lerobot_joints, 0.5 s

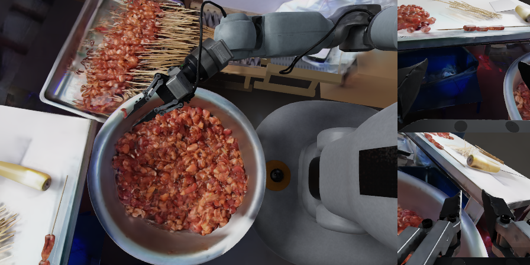R joints -64 60 25 116 6 -5 -33, 507 -74 530, 70 71 -7, 67 -62 41, 21. L joints 102 -57 -73 -133 -49 27 16, 420 351 568, 94 -22 -25, -22 -98 0, 92. Camera 350 40 1076, 2 -18 -98, -99 -10 0
{"right_j1.pos": -64.2, "right_j2.pos": 60.0, "right_j3.pos": 24.8, "right_j4.pos": 116.2, "right_j5.pos": 5.9, "right_j6.pos": -4.8, "right_j7.pos": -32.7, "right_grip.pos": 23, "left_j1.pos": 102.1, "left_j2.pos": -56.8, "left_j3.pos": -73.0, "left_j4.pos": -133.4, "left_j5.pos": -48.7, "left_j6.pos": 26.6, "left_j7.pos": 16.3, "left_grip.pos": 100}

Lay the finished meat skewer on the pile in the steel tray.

{"right_j1.pos": -42.7, "right_j2.pos": 60.5, "right_j3.pos": 12.7, "right_j4.pos": 108.3, "right_j5.pos": 3.0, "right_j6.pos": -15.1, "right_j7.pos": -42.3, "right_grip.pos": 22, "left_j1.pos": 102.1, "left_j2.pos": -56.8, "left_j3.pos": -73.0, "left_j4.pos": -133.4, "left_j5.pos": -48.7, "left_j6.pos": 26.6, "left_j7.pos": 16.3, "left_grip.pos": 100}
